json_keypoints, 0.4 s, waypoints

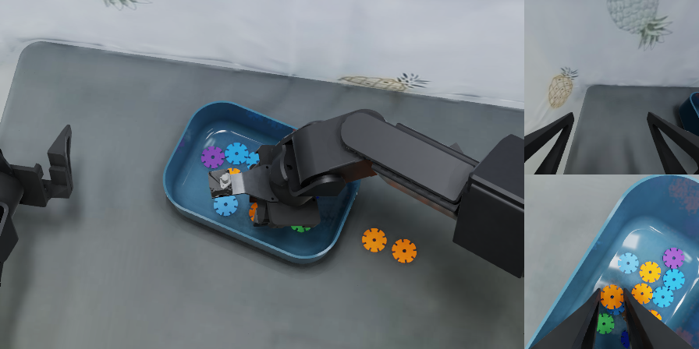R 399 58 35, -15 39 -91, 95 30 -2, 30. L 436 353 114, 93 -2 -36, -1 -100 3, 99. Camera 100 10 1030, 33 5 -94, 15 -99 0
{"right": {"points": [416.6, 10.9, 143.7, 375.3, 50.6, 35.3, 422.7, 65.5, 34.1]}, "left": {"points": [323.7, 355.1, 157.2, 435.3, 293.3, 116.0, 436.0, 412.5, 111.9]}}

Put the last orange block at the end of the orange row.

{"right": {"points": [420.5, 8.5, 152.0, 383.3, 50.1, 43.4, 426.3, 63.9, 43.3]}, "left": {"points": [323.9, 355.0, 157.8, 435.2, 292.9, 116.3, 436.1, 412.1, 111.9]}}
